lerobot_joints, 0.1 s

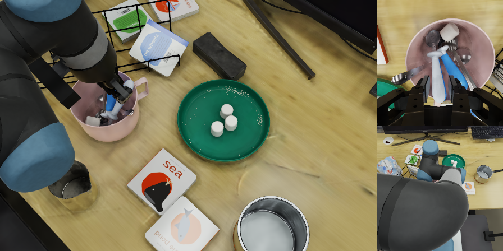R joints -193 -85 132 -147 -87 -190, 467 42 106, 19 1 -98, 4 100 2, 28. Camera 284 -315 704, 33 31 -89, 69 -73 0
{"j1.pos": -193.2, "j2.pos": -85.4, "j3.pos": 132.3, "j4.pos": -147.4, "j5.pos": -86.9, "j6.pos": -190.4, "grip.pos": 32}

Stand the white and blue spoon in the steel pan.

{"j1.pos": -193.2, "j2.pos": -83.9, "j3.pos": 132.7, "j4.pos": -149.2, "j5.pos": -86.9, "j6.pos": -190.4, "grip.pos": 32}
